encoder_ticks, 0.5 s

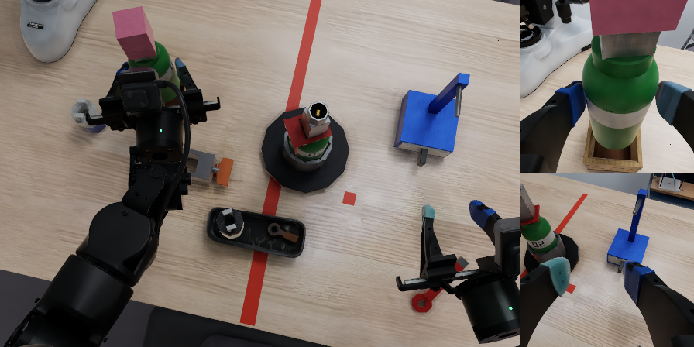R joints -42 68 -7 116 47 -10 18, 245 -188 211, 83 30 -47, 33 -94 0, 47. L joints -10 -12 20 75 -19 31 -2, 373 207 146, 89 31 -33, 32 -95 -1, 54. Camera 128 11 821, 19 4 -98, 19 -98 0
1572,2827,1966,3369,2578,1931,2253,47,1935,1909,2281,2903,1836,2405,2030,54

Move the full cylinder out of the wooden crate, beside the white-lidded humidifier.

1572,2827,1966,3369,2578,1931,2253,47,2082,1781,2190,3076,1768,2357,2051,13
